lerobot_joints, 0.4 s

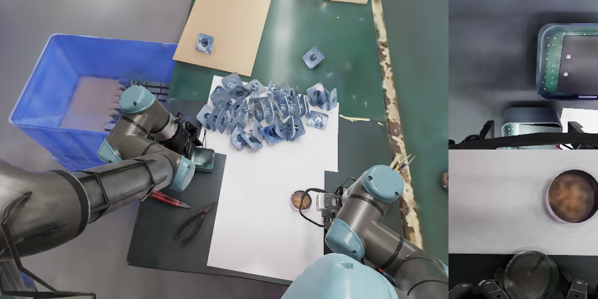R joints 61 -84 139 -145 -90 61, 387 -320 10, 0 0 -100, 100 1 0, 68. L joints 70 -66 119 -152 -113 68, 519 102 22, 0 -41 -91, 100 0 -1, 88. Camera 126 -41 902, 44 7 -89, 15 -99 0
{"right_j1.pos": 61.0, "right_j2.pos": -83.7, "right_j3.pos": 138.9, "right_j4.pos": -144.9, "right_j5.pos": -90.0, "right_j6.pos": 61.0, "right_grip.pos": 77, "left_j1.pos": 70.0, "left_j2.pos": -65.6, "left_j3.pos": 119.2, "left_j4.pos": -152.2, "left_j5.pos": -113.2, "left_j6.pos": 68.3, "left_grip.pos": 100}

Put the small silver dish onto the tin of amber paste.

{"right_j1.pos": 61.3, "right_j2.pos": -87.7, "right_j3.pos": 130.5, "right_j4.pos": -126.0, "right_j5.pos": -84.1, "right_j6.pos": 60.8, "right_grip.pos": 66, "left_j1.pos": 70.3, "left_j2.pos": -71.1, "left_j3.pos": 121.6, "left_j4.pos": -155.7, "left_j5.pos": -115.6, "left_j6.pos": 70.9, "left_grip.pos": 100}
